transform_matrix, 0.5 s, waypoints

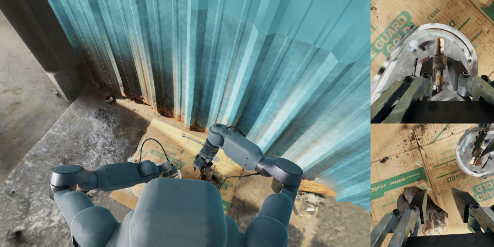R 382 -64 161, -34 24 -91, 57 82 0, 39. L 365 75 78, 18 -33 -92, -89 -46 -1, 20. Camera -16 -6 1479, 46 2 -89, 7 -100 1
right matrix: -0.747 0.570 -0.343 0.382 0.519 0.822 0.237 -0.064 0.416 -0.001 -0.909 0.161; gripper: 0.039
left matrix: 0.419 -0.889 0.184 0.365 -0.824 -0.457 -0.335 0.075 0.382 -0.012 -0.924 0.078; gripper: 0.020

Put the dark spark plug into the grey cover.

right matrix: -0.746 0.571 -0.344 0.382 0.519 0.821 0.238 -0.064 0.418 -0.001 -0.908 0.161; gripper: 0.040
left matrix: 0.427 -0.887 0.176 0.363 -0.821 -0.461 -0.336 0.077 0.379 -0.001 -0.925 0.051; gripper: 0.036
